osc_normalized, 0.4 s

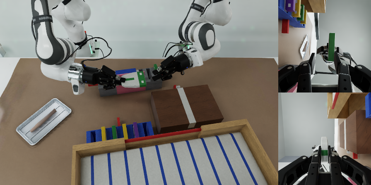R 535 -78 244, 22 97 -3, -1 -2 -100, 17. L 488 62 230, 50 -87 -6, 6 -4 100, 40. Camera 1060 -13 860, -60 1 -80, 1 100 0

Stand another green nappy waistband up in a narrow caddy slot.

[0.003, 0.000, -0.002, 0.000, 0.005, -0.002, 0.99, 0.004, 0.000, 0.010, 0.000, -0.002, 0.013, 0.08]
